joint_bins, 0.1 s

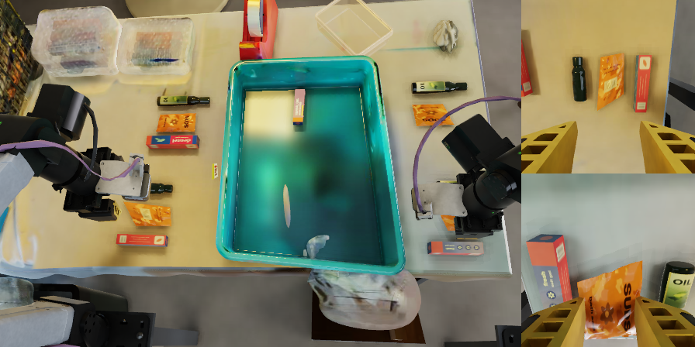R joints 33 92 53 -48 -4 -58, 218 -246 39, -1 9 -100, 100 2 -1, 34. L joints -7 80 62 -71 10 83, 227 341 128, 0 -18 -98, -100 1 0, 48. Camera -1 0 846, 34 12 -93, 4 -99 -12

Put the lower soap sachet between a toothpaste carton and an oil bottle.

128 129 127 130 128 128 85 128 128 129 127 128 128 137
